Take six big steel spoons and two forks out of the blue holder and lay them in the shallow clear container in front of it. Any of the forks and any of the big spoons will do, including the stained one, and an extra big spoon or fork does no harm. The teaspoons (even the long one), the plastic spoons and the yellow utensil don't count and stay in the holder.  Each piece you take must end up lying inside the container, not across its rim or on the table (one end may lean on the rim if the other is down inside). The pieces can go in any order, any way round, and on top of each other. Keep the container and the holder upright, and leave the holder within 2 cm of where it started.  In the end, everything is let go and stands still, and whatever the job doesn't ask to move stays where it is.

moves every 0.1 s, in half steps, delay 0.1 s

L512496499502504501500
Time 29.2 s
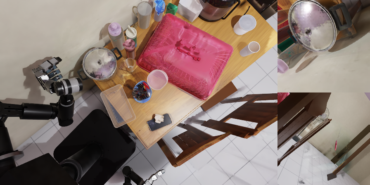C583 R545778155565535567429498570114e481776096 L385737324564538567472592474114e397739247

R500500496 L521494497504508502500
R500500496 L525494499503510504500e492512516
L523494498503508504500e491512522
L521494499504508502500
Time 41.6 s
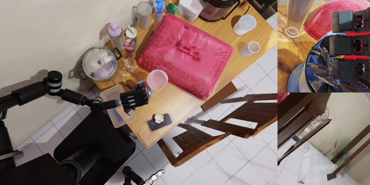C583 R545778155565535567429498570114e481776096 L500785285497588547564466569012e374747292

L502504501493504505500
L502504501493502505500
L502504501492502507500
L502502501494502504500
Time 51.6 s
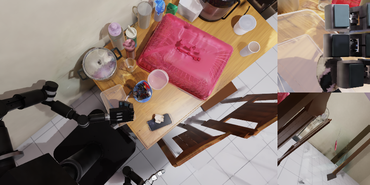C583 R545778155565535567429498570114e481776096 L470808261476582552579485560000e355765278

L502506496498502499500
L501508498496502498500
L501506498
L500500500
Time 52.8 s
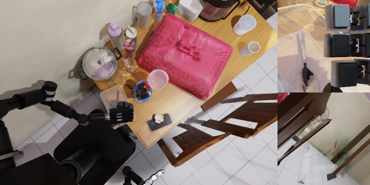C583 R545778155565535567429498570114e481776096 L471810260478583551580485558000e354766278

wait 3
L500500500500500500522
L500500500500500500522
L500500500500500500507
hold
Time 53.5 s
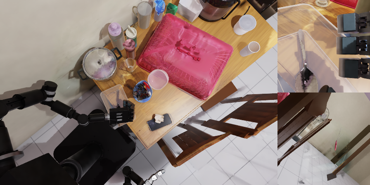C583 R545778155565535567429498570114e481776096 L471810260478583551580485558023e354766278

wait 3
L497498496
L495494496
L497458496498494495500
L497424496495490488500
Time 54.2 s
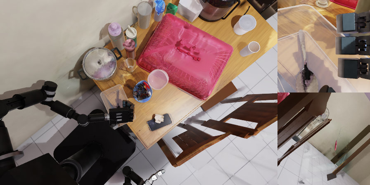C583 R545778155565535567429498570114e481776096 L470808260478584550579485559022e354766278

L503418499491484482500
L511426501490480480500
L518440504489478477506
L522450506489478477506
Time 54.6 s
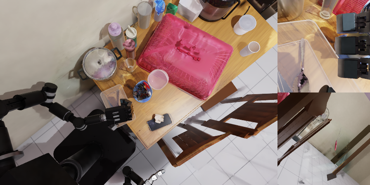C583 R545778155565535567429498570114e481776096 L472791259485590542568479570024e354767275

L532444516491478478507
L543436521489478477506
L556432532494484484512
L565432540498492490511
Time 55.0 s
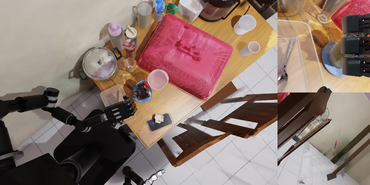C583 R545778155565535567429498570114e481776096 L480779263494594532552475582039e359767268

L558440537496496494514
L550448531497496496511
L537464520
L526476515499498497500
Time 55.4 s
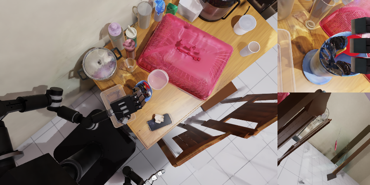C583 R545778155565535567429498570114e481776096 L491767270497595531548475584058e369762268

L512488508
L504496502
hold
hold
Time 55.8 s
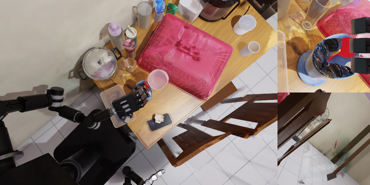C583 R545778155565535567429498570114e481776096 L494765272497595530547475584057e371761268

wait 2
L497506510508498497493
L493514519513498495493
L493516523515498496500
L496512518512498497500
L494510517512498497500
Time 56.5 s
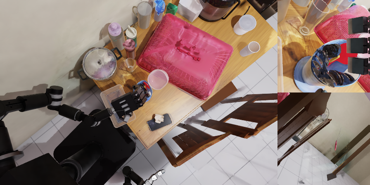C583 R545778155565535567429498570114e481776096 L493767275500593538545466583050e369761270

L494512522515498496500
L493516523516498494500
L494510517511498496500
L494510517512498497500
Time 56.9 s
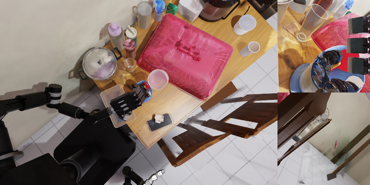C583 R545778155565535567429498570114e481776096 L492770279502589546543457580051e367762273

L495514520515498496500
L495514524517498497500
L496510518512498497500
L497510516511498496500
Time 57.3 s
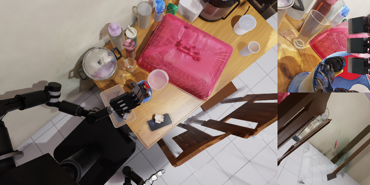C583 R545778155565535567429498570114e481776096 L491773283503583555541449576051e366762276

L495514520512498497500
L494516522512498497500
L501516516508498497500
L505518513
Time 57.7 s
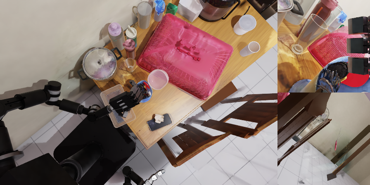C583 R545778155565535567429498570114e481776096 L490776287504579561538442572051e366761277

L505518509
L503516504
L503516504
L505516504
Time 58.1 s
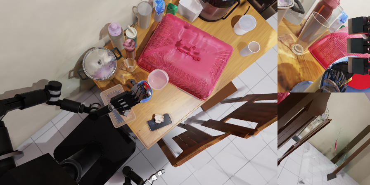C583 R545778155565535567429498570114e481776096 L491780289504578562538441571051e367760277

L512506503510506494500
L517498502518510486500
L519492502520510485495
L519490502518510486495
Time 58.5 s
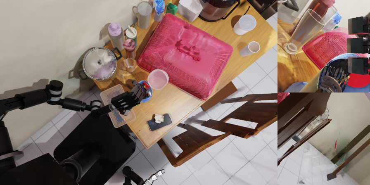C583 R545778155565535567429498570114e481776096 L493782290512573568537433565048e369758278

L511492501511506492500
L505496498506508496500
L506500496504510497500
L506500496502510501492
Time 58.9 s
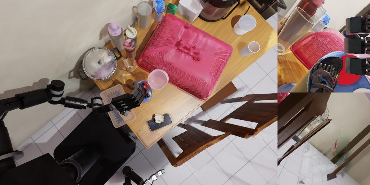C583 R545778155565535567429498570114e481776096 L496781289521567571537427558045e372756279

L506502496501512503492
L507504499499512506500
L509502500497510510495
L507504499493512514492
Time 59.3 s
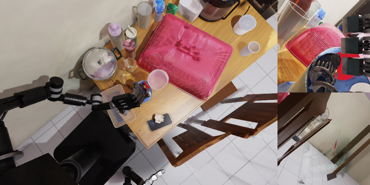C583 R545778155565535567429498570114e481776096 L497781288525568569544429554035e371754284

L507506499492514516500
L504504502496508509500
L503506504494502508500
L504508502488502512500
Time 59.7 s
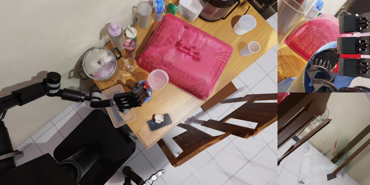C583 R545778155565535567429498570114e481776096 L499782288523573564554436554029e369752291

L502504501492502507500
L501502503492500507492
L502506501488500510492
L502508501488500510500
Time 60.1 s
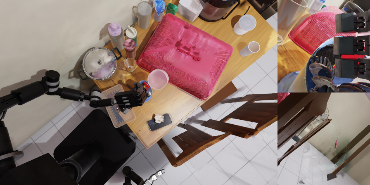C583 R545778155565535567429498570114e481776096 L499783287519579558559444558021e368751293

L500506500494500508500
L500504500494502508495
L502504501492502507500
L501504503492500507500
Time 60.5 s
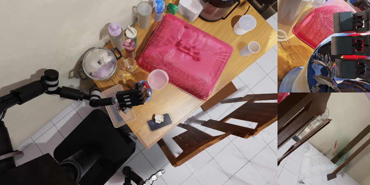C583 R545778155565535567429498570114e481776096 L499784287514584553563451560016e368751294

L500504500491500509500
L500506500491500509500
L500504500493500505500
L500504500492500507500
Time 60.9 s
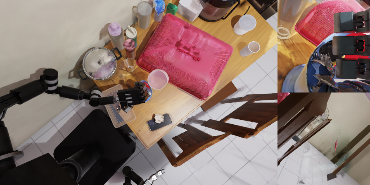C583 R545778155565535567429498570114e481776096 L500785288509587548566458563016e368750294

L500506500493500510500
L501506498491500509500
L500506500488500510500
L498506499488500510500
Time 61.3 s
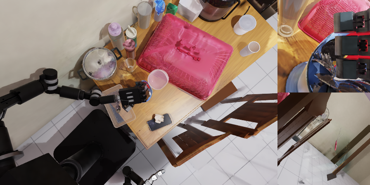C583 R545778155565535567429498570114e481776096 L500785288504590544568466565016e368750294

L499506497491500509500
L501504498496500505500
hold
hold
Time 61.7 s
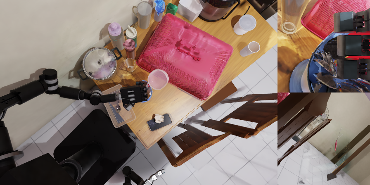C583 R545778155565535567429498570114e481776096 L500786288499592539569472566016e368751294

hold
L494496495486500493500
L488490488469500485500
L488496497482500496500
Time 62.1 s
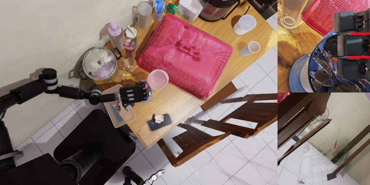C583 R545778155565535567429498570114e481776096 L499785286503595530569476569016e367751295

L491504505496502509500
L494506499494502513500
L494506499495502511500
L495506497494502508500
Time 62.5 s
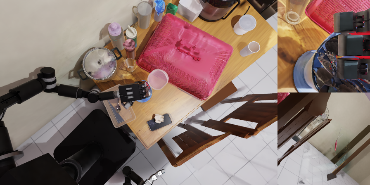C583 R545778155565535567429498570114e481776096 L497785287499597525570483569016e366750296

L496506500496500509500
L496506500496500509500
L498504499496502505500
L499502502501502503500
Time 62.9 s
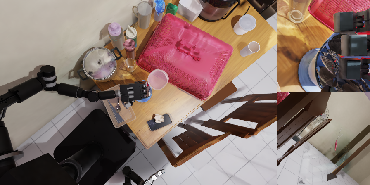C583 R545778155565535567429498570114e481776096 L497785287494597523572489569015e367748298

L498504504505502503500
L498504504505502503500
L498504504507504504500
L498506504506504505500
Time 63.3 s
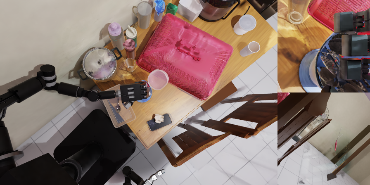C583 R545778155565535567429498570114e481776096 L497786286493596526573488567015e368746299

L498504504
L498502504504502502500
L497506505505502503500
L497506505507502504500
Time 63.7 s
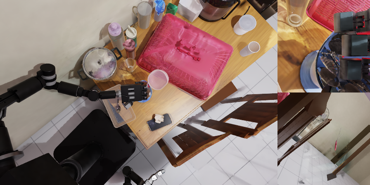C583 R545778155565535567429498570114e481776096 L496786287491595529575487565015e369745301

L499506506507502504500
L499506506507504504500
L498504504
hold
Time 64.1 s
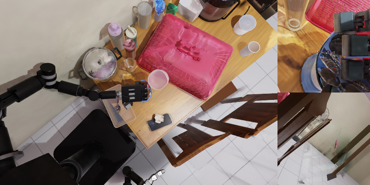C583 R545778155565535567429498570114e481776096 L497787287490594534577486562015e369743301

L497504501
hold
hold
hold
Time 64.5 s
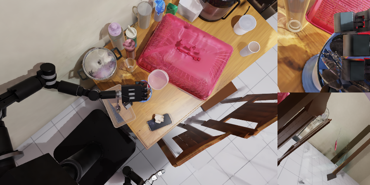C583 R545778155565535567429498570114e481776096 L496787288490593535577485562016e369743301

L508502502508502502485
L515502501516506503485
L513500500513504502500
L510500498506502501500
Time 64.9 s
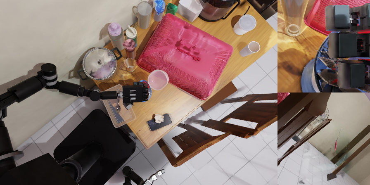C583 R545778155565535567429498570114e481776096 L497788289489590541578483560000e371742301

L504500500
hold
L495490496
L492480489
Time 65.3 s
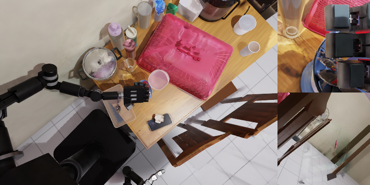C583 R545778155565535567429498570114e481776096 L498788289488589543579482559000e372742300

L489472486
L487466485
L485456481
L482448478
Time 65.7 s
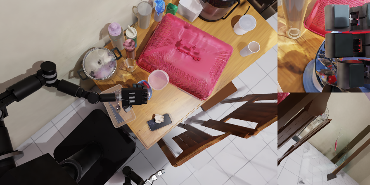C583 R545778155565535567429498570114e481776096 L495782285489589543579482559000e373737304

L479442474
L478436472
L487462485
L496492498
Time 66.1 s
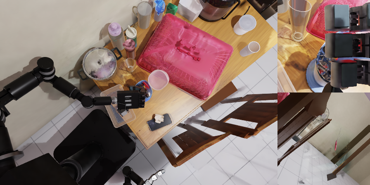C583 R545778155565535567429498570114e481776096 L491770279489590543579481558000e374730309

hold
hold
hold
hold
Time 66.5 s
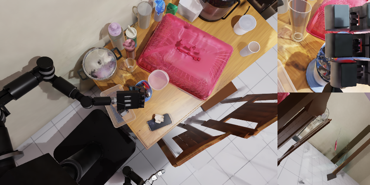C583 R545778155565535567429498570114e481776096 L491769279489590543579482559000e374729309

L500494500500500500520
L500488500500500500520
L503488495498494495520
L507488490495486491512
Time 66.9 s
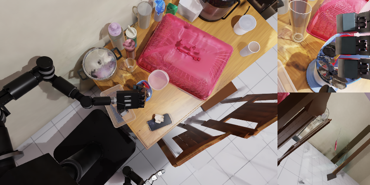C583 R545778155565535567429498570114e481776096 L491768280489590543578481560026e374729309

L505494489495484491511
L505496489496486489507
L504498491495486491500
L504496491497488492500
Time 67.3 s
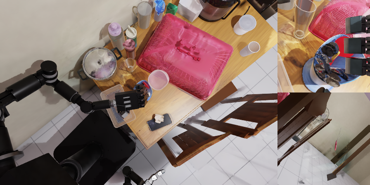C583 R545778155565535567429498570114e481776096 L492766277491592539570478568042e375734304

L504496491497490492508e504526473
L504498493496490494508
L504498493498490495500
L504498493498492495500
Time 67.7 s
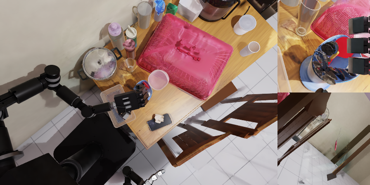C583 R545778155565535567429498570114e481776096 L493766276493593536563476574050e377739299

L504498493497494496500
L503498495497494496500
L502498496497494496500
L502498496499496497508
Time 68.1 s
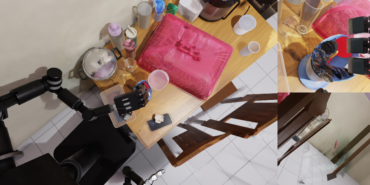C583 R545778155565535567429498570114e481776096 L494765275494594534558476578050e378741295

L502498496500496496508
L502498496498494495500
L502498496497494496500
L502498496499494497500
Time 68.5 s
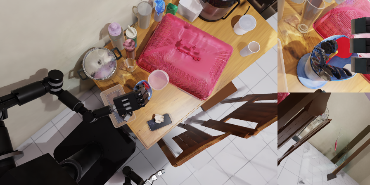C583 R545778155565535567429498570114e481776096 L494765274496594533554475580058e379742293

L503498495499494497500
L503498495497496496500
L502498496497496496500
L502498496499494497500
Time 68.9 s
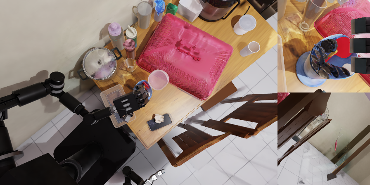C583 R545778155565535567429498570114e481776096 L495764273496595531550475583058e380743290

L503500495499494497500
hold
hold
hold
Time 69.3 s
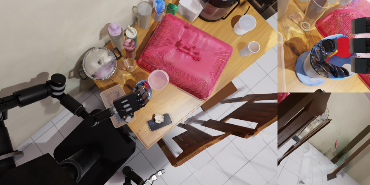C583 R545778155565535567429498570114e481776096 L495764273497595530547475584058e381744288

hold
L505506509504502497475
L511512519507502495475
L512514521508502493500
L511512519507502495500
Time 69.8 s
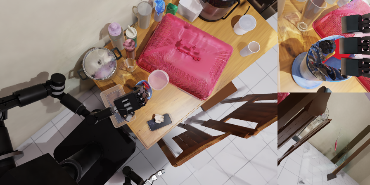C583 R545778155565535567429498570114e481776096 L497765275500595533547471583033e380744288

L510512520509502495500
L510514520507502495500
L510516520507502495500
L510512516507502495500
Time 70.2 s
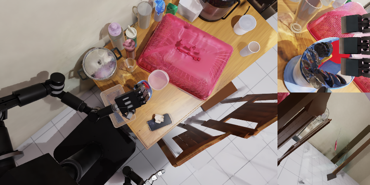C583 R545778155565535567429498570114e481776096 L499769279505593537547465581033e379744290

L511512519509502495500
L511516519509502495500
L511516519507502495500
L508510515506502496500
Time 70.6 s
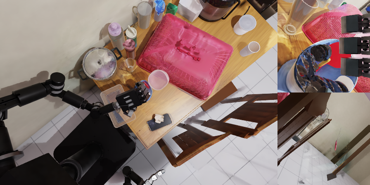C583 R545778155565535567429498570114e481776096 L501772283509590542547459578033e379744290

L505514512
L505524509
L502516505
L500504500
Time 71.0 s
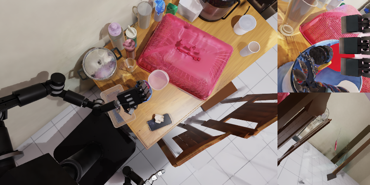C583 R545778155565535567429498570114e481776096 L502776286510589544546457577033e379744290

L501502498
L505510504493498505500
L505518507486496511500
L505518507484498510500
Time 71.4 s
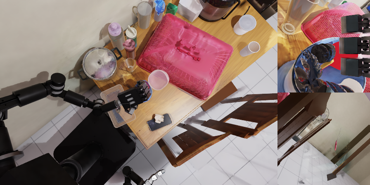C583 R545778155565535567429498570114e481776096 L503777286507591541547461579033e379744290

L505516507484498510500
L505514507486498511500
L504514506488498510500
L505514504489498508500
